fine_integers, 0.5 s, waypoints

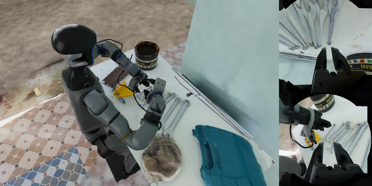R 256 -97 117, 29 73 -61, 68 -61 -41, 26. L 318 5 48, 47 -10 -88, -8 99 -15, 14. Camera -66 -517 783, 34 53 -78, 84 -54 0
25623,-9719,11716,-22204,-7505,-7387,2568,31752,465,4827,-1494,26519,-1742,1381

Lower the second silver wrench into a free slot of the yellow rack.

25622,-9716,11717,-22194,-7515,-7389,2480,31945,456,2652,-896,27537,154,2383
